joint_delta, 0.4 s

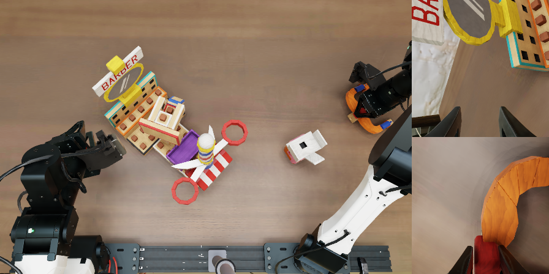R joints -29 130 106 -75 -10 -59, 362 -416 52, -5 22 -97, 48 -85 -22, 22. L joints 1 34 30 -25 1 71, 261 247 201, 87 -1 -50, -47 -34 -82, 31. Camera 32 -2 896, 29 -1 -96, 0 -100 1

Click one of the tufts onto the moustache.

R497501531457498497522 L500500500500500500501
